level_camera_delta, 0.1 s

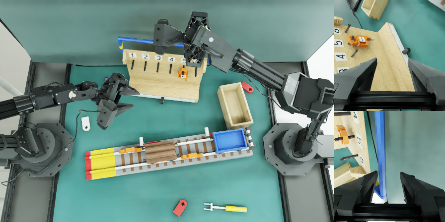R 100 715 479, 6 86 51, 10 -51 85, 33. L -98 811 324, 78 62 14, -43 68 -60, 46. Camera 1035, 1 94 33, 100 -1 0

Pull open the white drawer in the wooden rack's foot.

R495477480500498499501 L514523511507512518495
